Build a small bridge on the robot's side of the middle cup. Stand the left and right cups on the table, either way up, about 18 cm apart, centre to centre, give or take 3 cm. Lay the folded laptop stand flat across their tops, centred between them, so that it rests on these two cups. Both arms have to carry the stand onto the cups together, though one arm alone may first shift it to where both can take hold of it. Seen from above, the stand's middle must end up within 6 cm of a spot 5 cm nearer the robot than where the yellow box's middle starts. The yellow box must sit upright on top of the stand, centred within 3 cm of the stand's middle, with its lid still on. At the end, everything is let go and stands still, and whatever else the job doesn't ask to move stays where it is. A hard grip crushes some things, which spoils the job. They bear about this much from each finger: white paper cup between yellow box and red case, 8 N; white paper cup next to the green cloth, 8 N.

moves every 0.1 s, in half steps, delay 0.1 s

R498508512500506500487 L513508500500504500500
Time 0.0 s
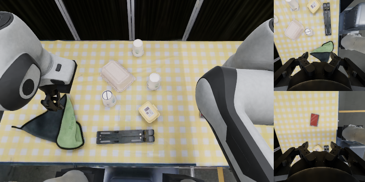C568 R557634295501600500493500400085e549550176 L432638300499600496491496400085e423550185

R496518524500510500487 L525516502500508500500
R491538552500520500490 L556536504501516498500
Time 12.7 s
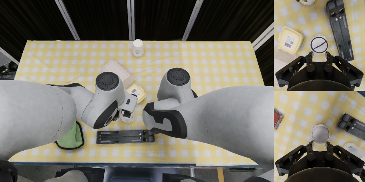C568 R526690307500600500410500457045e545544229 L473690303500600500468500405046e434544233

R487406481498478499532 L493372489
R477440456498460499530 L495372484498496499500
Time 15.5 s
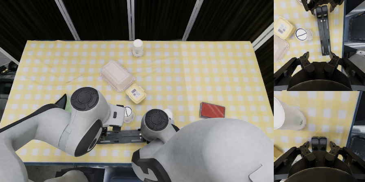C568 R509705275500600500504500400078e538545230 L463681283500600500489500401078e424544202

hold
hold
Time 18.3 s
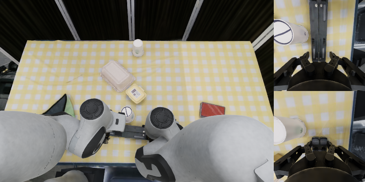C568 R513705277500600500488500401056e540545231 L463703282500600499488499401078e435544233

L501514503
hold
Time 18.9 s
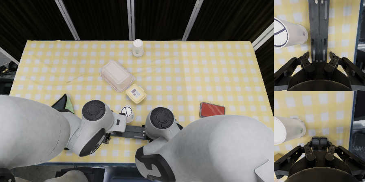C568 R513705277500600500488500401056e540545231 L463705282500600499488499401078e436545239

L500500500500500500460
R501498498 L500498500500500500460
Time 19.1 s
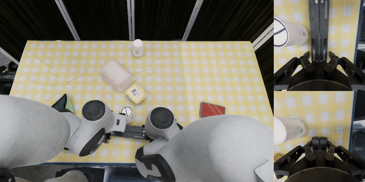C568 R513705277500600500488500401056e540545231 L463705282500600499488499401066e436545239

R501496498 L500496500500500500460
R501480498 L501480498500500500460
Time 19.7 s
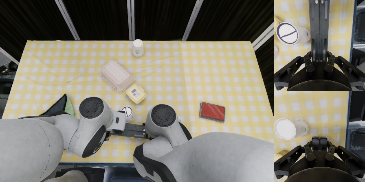C568 R513696277500600501488501401056e545543217 L463696283500600500489500401058e433543223

R504410499 L503412499
R518430515 L517430512
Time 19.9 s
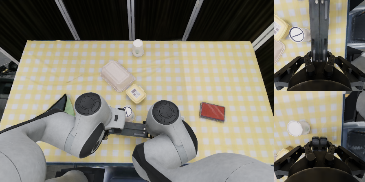C568 R514684277500600501488501401056e552543201 L464685283500600500489500401058e427543207

R533446526498498499490 L530448523
R555474548 L553474543500498500490
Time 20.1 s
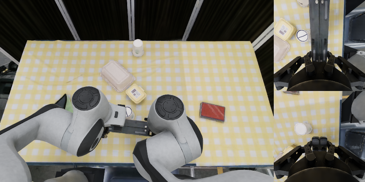C568 R517678280499600501489501401056e554544196 L466679285500600500489500401058e426544203

R566488556499498497490 L565490552
R569502559498498499490 L566504554500498500490
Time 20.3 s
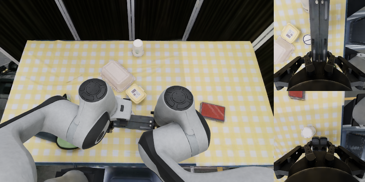C568 R523677286500600501490501401056e554543197 L473677291500600500490500401058e428543209

R560508558498496499490 L559508551
R542516544 L542516539500498500490
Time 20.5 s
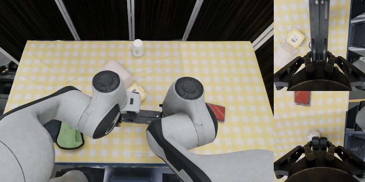C568 R530678292500600500491500400056e553543203 L480678296501600500491500400058e432542218

R530522529 L529524527
R514526513 L513526511
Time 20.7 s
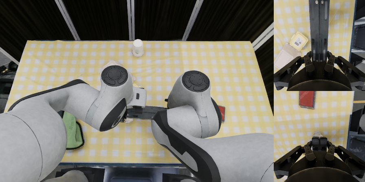C568 R533681295500600500491500400056e552542208 L483681299501600499491499400058e434543224

R504522506 L505522504
R499514502 L498514499
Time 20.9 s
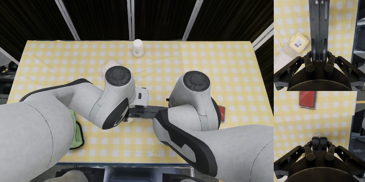C568 R534683296500600500491500400056e551542211 L484684300501600500492500400058e435543228

R500508500 L498508499
hold
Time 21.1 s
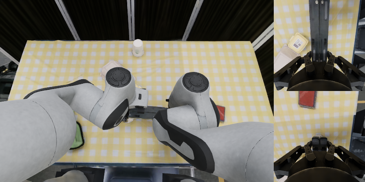C568 R534684296500600500491500400056e551542213 L484685300501600500492500400058e436543229

hold
hold
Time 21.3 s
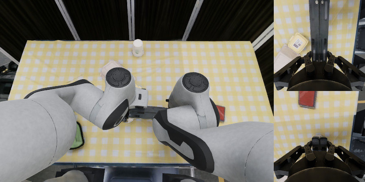C568 R534684296500600500491500400056e551542213 L484685300501600500492500400058e436543229

hold
R500498500500500500528 L498500499499500502527
R502498501500500500528 L500498500499502502527
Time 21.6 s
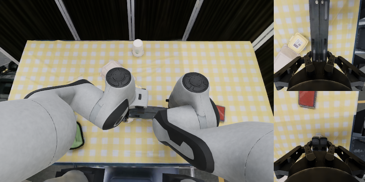C568 R534684296500600500491500400056e551542213 L484685300500600500492500400058e436543229

R520488498500500500528 L505488516500514500527
R535478495500500500522 L513476532501522498521
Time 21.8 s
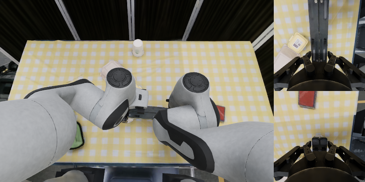C568 R535684296500600500491500400072e551542211 L484684300500600500487500401072e436543229

R567460489500500500513 L524462561498542499513
R585450485 L531456578497558501500
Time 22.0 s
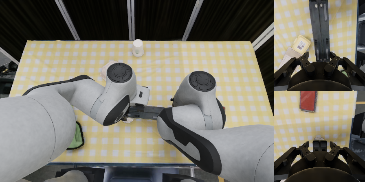C568 R540681295500600500491500400083e552542208 L485681304500600501477501403083e436543230

R603442482 L536466593497562501500
R605440483 L533480589497562501500
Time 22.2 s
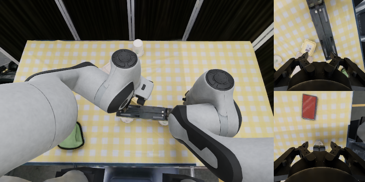C568 R553674293500600500491500400085e555543198 L489675316500600501449500414085e437545236

R589452486 L527508564498546499500
R573462489 L520522547498532499500
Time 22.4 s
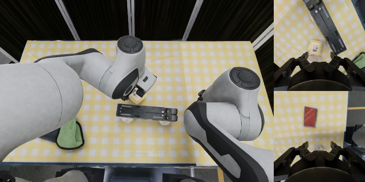C568 R564669292500600500491500400085e555545191 L492675324500600500434500425085e438546242

R538480494 L508548520500516500500
R518488496 L506560508
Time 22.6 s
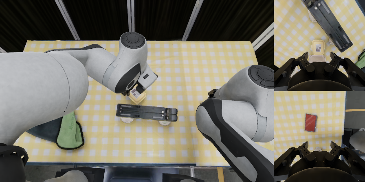C568 R569666291500600500491500400085e555545189 L493680326500600500428500430085e439548247

R501496498 L502558501
L504542501
